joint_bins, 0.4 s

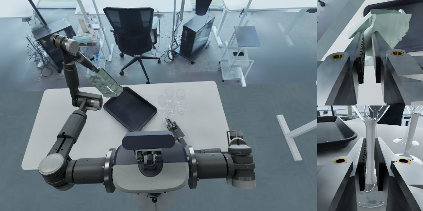R joints -70 65 -2 -93 -75 60 111, 449 -124 54, 90 41 -12, 41 -91 0, 8. L joints -162 -96 100 -88 -20 138 20, 604 335 499, 32 -15 -94, -71 -69 -13, 8. Camera -106 -24 1313, 48 -2 -88, -4 -100 0

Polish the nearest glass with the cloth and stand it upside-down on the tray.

125 138 126 125 124 139 92 0 128 128 128 128 128 128 128 0
